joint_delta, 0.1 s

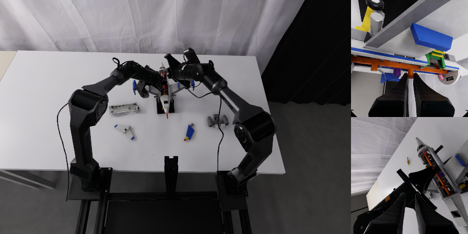R joints 23 98 -83 24 33 53, 396 -5 270, 54 56 -63, -33 -55 -77, 16. L joints -23 116 -86 -49 38 -108, 450 24 143, 35 -60 -72, 86 51 0, 8. Camera -191 -29 918, 49 -1 -87, 2 -100 2

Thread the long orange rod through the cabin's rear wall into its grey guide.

R500500500500500500501 L500500500500500500513
